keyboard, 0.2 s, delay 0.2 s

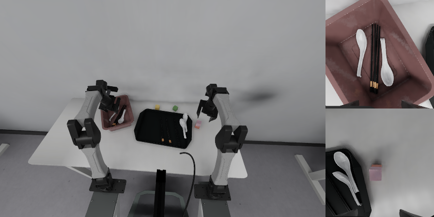R 289 716 485, 3 98 17, 93 4 -36, 74. L -344 725 540, 8 94 34, 98 -1 -20, 74. Camera 883, 1 78 62, 100 -2 0

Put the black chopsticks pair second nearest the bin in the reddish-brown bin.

R> x1 L> a1 x1
